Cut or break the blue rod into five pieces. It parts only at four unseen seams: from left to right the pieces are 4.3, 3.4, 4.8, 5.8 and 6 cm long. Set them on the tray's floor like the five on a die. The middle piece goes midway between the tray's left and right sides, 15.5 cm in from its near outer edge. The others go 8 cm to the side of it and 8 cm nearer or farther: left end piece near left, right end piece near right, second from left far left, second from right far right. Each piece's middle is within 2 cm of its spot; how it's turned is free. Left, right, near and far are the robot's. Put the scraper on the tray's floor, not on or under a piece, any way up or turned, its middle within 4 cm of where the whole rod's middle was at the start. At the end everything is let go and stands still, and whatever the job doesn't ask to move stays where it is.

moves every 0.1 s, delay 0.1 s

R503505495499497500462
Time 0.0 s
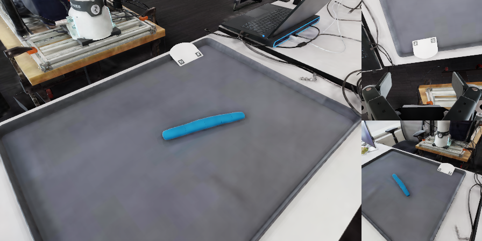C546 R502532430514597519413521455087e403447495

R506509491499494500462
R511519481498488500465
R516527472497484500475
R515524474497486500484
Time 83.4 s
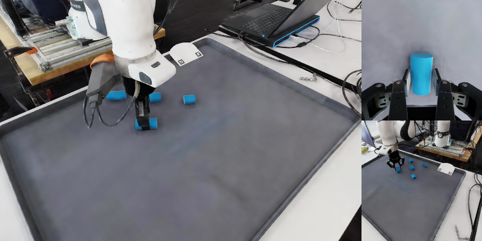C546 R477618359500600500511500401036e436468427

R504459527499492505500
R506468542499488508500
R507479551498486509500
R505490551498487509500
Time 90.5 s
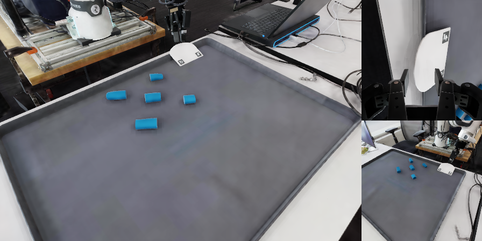C546 R500609460512589455559457431041e443450473

R502514495
R504516494
R505517494
R506515495
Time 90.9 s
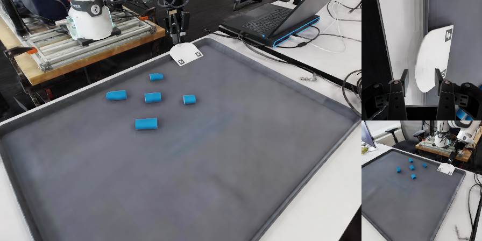C546 R500611459512588455559457431041e444451472

R506513496
R506510497
R506508498
R506507498
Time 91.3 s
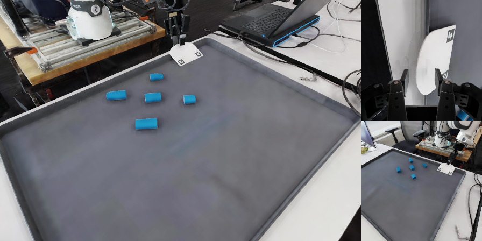C546 R500612459511589455559458431041e446452471

R506507498
R505507498
R503506499
R501504499
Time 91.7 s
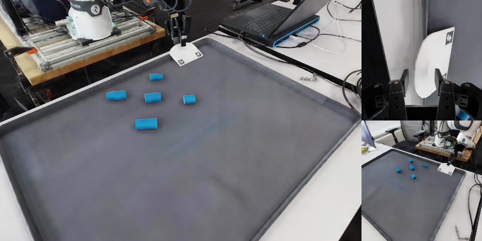C546 R501614458511589455559458431041e448452470

hold
hold
hold
R500498500
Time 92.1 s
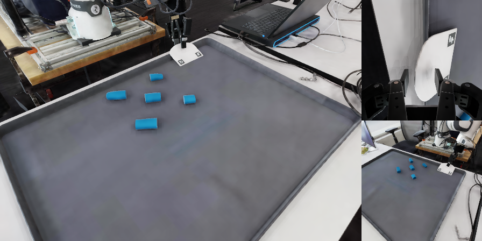C546 R501615458510589456559459430041e449453468

R500498500
R500498500
R500498500
R500498500
R500498500
R500498500
R500498500
R500498500
R499498500
hold
R498499501
R498500501
R498500501
R498500501
R498500501499500500460
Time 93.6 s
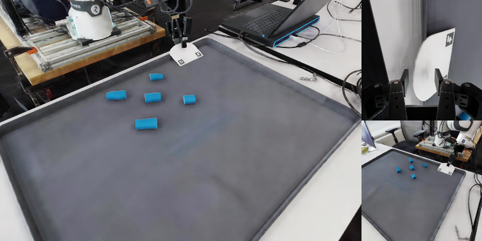C546 R501614458510589456558458430041e449453469

R499499501499500500460
R500499501499500499461
R500499500500500499471
R500500500500500500480
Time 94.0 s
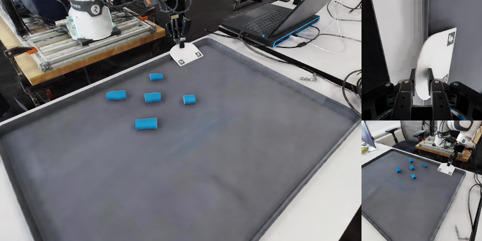C546 R501614458511589455558458431019e449453469

R499502501501500501482
R498504502501501501483
R497506502501501502484
R497506502501501502484
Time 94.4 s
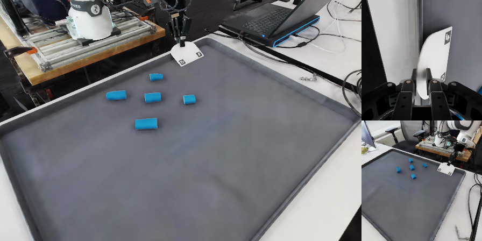C546 R502613457512588454558456431016e447452470

R497506502
R497506502
R497506502
R497506502
R497506502
R497506502
R499498500
R501489498
R505482494
R507477490
R509476487502499502487
R510478485503499502490
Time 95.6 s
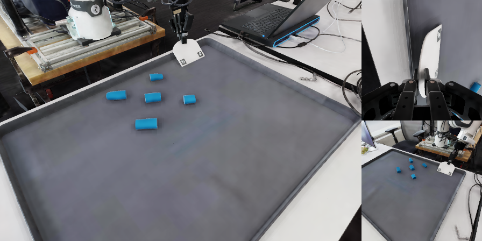C546 R504608455512587452557455431009e443450472

R512479482504499502492
R515479479505499502495
R517479478505500502500
R520477477504500501500
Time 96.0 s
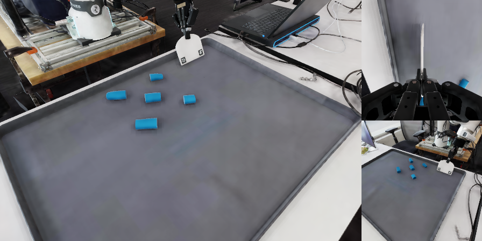C546 R508601449511587452557455432003e438448475

R518483484503499501500
R513489491503499500497
R508496496503499500497
R506499498504499501497
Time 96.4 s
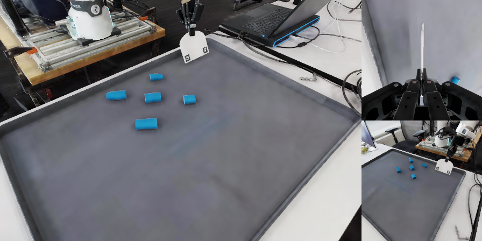C546 R511596445511587452557455431003e435447476

R506500498504499501497
R506500498504499501497
R505499498
R504500498
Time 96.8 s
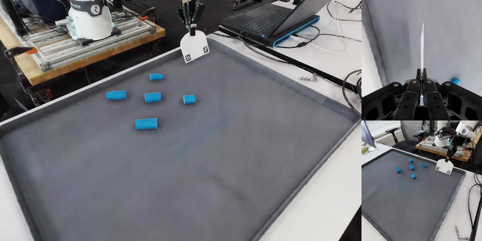C546 R511596445511588454558457431003e435447475

R503501500
R501501501
R501502501
R500502501
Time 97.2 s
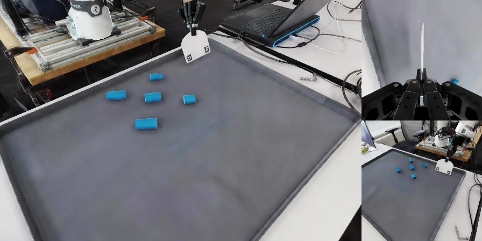C546 R512595444511589455558458431003e435447475

R500502501
R500502501
hold
hold
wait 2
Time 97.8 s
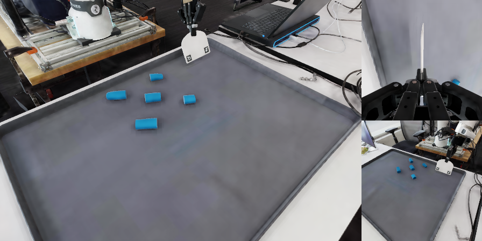C546 R512596444510589455558458430003e435448475

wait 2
R501500491498503499497
R501500481496505498497
R502501466493508497497
R503502454490511497497
R503504453490511497497
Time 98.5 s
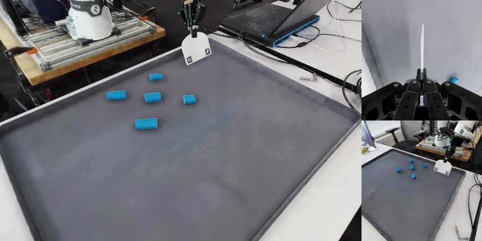C546 R513595440510588453555456429003e436448473

R505504452489512497497
R506505451489512496497
R507504448488513496497
R506503460491509496497
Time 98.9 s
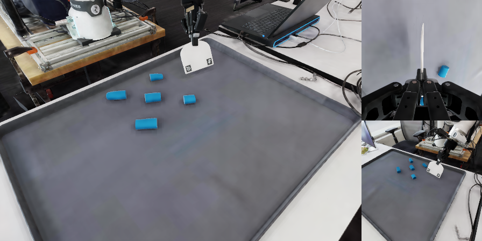C546 R513596426505583444545448428003e440450469

R506503460491509496497
R506502457490510496497
R506502451488512495497
R506502461490509496497
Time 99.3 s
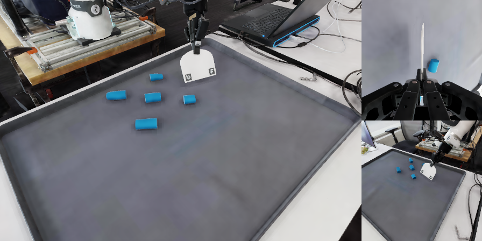C546 R513597414501578437537442428003e445452464

R506503459490509496497
R507502456489510496497
R507501450488511495497
R507501460490509495497
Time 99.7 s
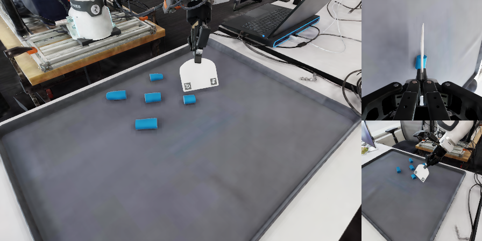C546 R514598403496573431528435430003e449455459

R507502459490509495497
R507501456489510495497
R508500451487511495497
R508500460490508496497
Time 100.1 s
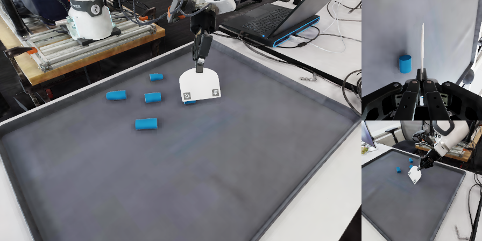C546 R514599391490567427519429432003e453459455

R509501459489508496497
R509500456488509495497
R509500451487511495497
R508500460489508496497
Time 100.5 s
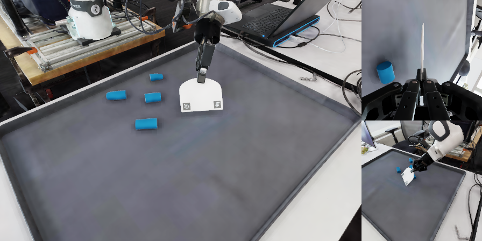C546 R515600379484561423511423437003e458464450

R509507465491507496497
R508511471491506496497
R508512473491505496497
R507511475492504497497
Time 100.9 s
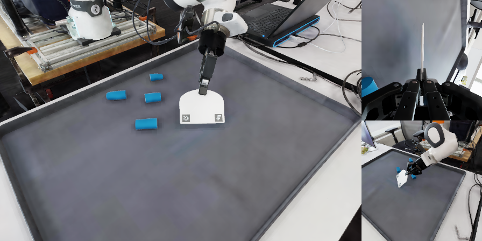C546 R516603370479557421505420441003e462469446

R507506481493502497497
R507505486494501498497
R507503491494500498497
R506503493494500498497
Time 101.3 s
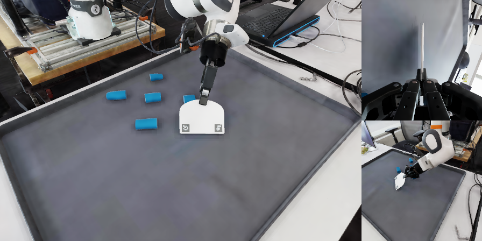C546 R516607366477556420502418442003e465474443

R506503494494500498497
R506502494495500498497
R506502494495499498497
R506503495495499498497
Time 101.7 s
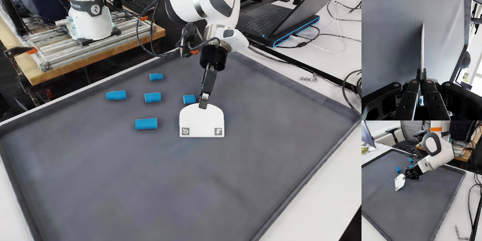C546 R516610366476555420502418443003e467476442

R505503496496499498497
R505502497496499498497
R505502497496499499497
R505502497497499499497
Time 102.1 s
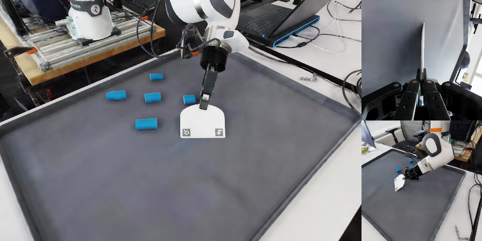C546 R516610365477554419501417444003e467477442

R505501497497499499497
R504501498497499499497
R504501498497499499497
R503501499
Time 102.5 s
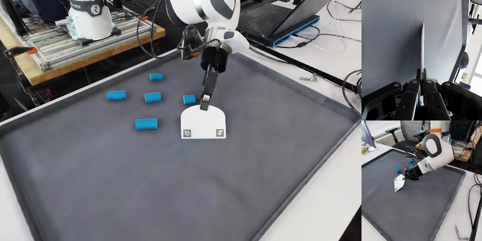C546 R517610365477553419501416445003e468477442

R502500499
hold
hold
hold
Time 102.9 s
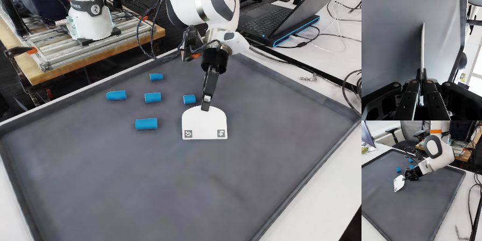C546 R517611364478552417501415447003e469478442

R500499500500500500514
R500499500500500500514
R500505503500500500513
R500509506
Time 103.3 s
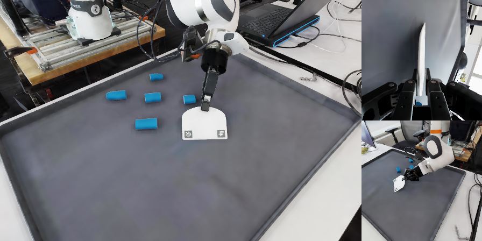C546 R517611365478552417501415447015e469479442

R501508512
R501506517
R501493520
R499481521
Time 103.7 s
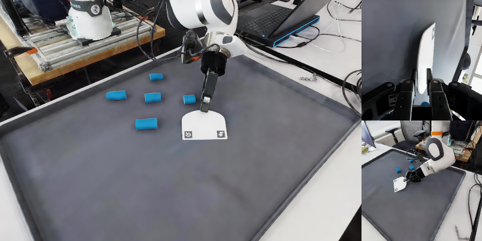C546 R518615368478552418501416446017e470480442

R496462521
R492445521
R489440520
R486440519
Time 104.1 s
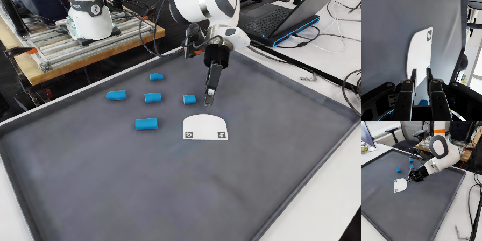C546 R521609372480552417500415447017e469477445

R484456515
R483471512501501503500
R483483510501501503500
R484490509502501504500
